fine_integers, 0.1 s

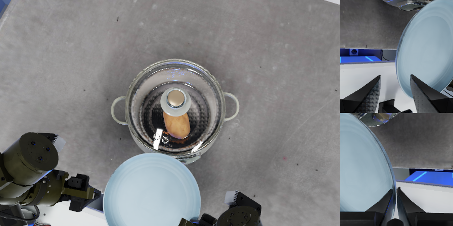R 144 -91 179, 8 51 -86, -15 -84 -52, 4. L 136 121 221, 8 -51 -86, 16 -84 51, 35. Camera 193 -23 812, 24 8 -97, 32 -95 0
14379,-9107,17896,-25911,2192,-495,366,13634,12079,22070,25932,2337,505,3505

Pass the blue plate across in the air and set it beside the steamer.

14376,-9102,17885,-25911,2193,-495,0,14026,10897,20239,25770,2334,585,2674
